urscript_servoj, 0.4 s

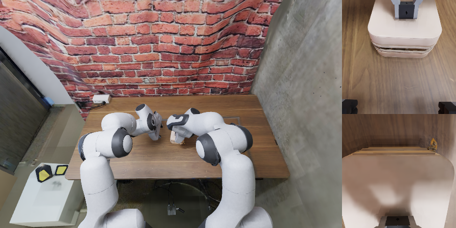R joints 8 36 11 -113 37 152 129, 590 -29 67, 4 41 -91, -99 16 3, 0. L joints 11 40 -23 -107 -14 144 147, 615 87 64, -6 -38 -92, -99 14 0, 76. Camera -73 -9 1140, 62 1 -79, -2 -100 -3
servoj([0.1353, 0.6213, 0.1974, -1.9713, 0.6440, 2.6599, 2.2438]) # right
rq_move(255) # right
servoj([0.1874, 0.7061, -0.4004, -1.8755, -0.2391, 2.5209, 2.5625]) # left
rq_move(5) # left

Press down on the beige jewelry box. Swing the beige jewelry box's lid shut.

servoj([0.1374, 0.6510, 0.2036, -1.9513, 0.6483, 2.6749, 2.2400]) # right
servoj([0.2454, 0.6727, -0.4567, -1.9265, -0.1994, 2.5281, 2.5605]) # left
rq_move(0) # left
